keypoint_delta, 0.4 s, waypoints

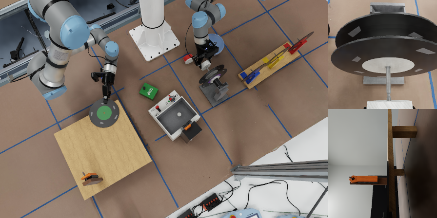R -346 1343 401, -5 0 -100, 0 100 0, 3. L 238 1293 614, 22 91 -36, -85 0 -53, 61. Camera 1445, 0 97 26, 100 0 0

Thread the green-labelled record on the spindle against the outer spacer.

R500480505501504500501495500 L526499458534500521466500479
